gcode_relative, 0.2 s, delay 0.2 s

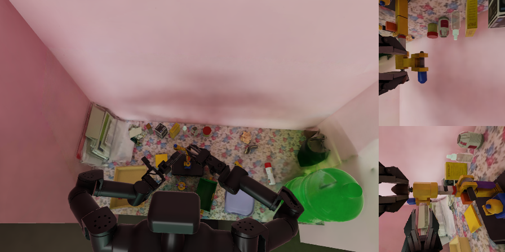R 436 -29 237, 55 77 -31, -81 58 0, 22. L 409 40 195, 77 -64 1, 0 0 100, 32. Camera 65 -43 1399, 40 2 -92, 6 -100 1

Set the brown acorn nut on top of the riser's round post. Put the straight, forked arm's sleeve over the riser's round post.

T1 G91 G1 X-0.5 Y0.2 Z0.0 A-0.2 B-0.1 C-5.2 S0.0
T2 G91 G1 X0.0 Y0.0 Z0.0 A0.0 B0.0 C0.0 S33.1
